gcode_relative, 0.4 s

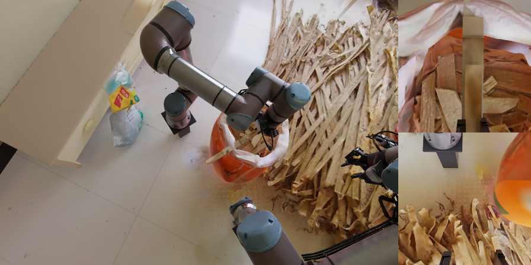R 400 -279 715, -13 -2 -99, -1 100 -2, 46. L 246 37 617, -14 -1 -99, 0 100 -1, 17. Camera -113 -28 1490, 14 22 -97, 85 -53 0

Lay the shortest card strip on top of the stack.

T1 G91 G1 X0.0 Y0.0 Z0.0 A0.0 B0.0 C0.0 S46.2
T2 G91 G1 X-0.5 Y-0.2 Z-3.8 A0.0 B0.0 C0.0 S0.2
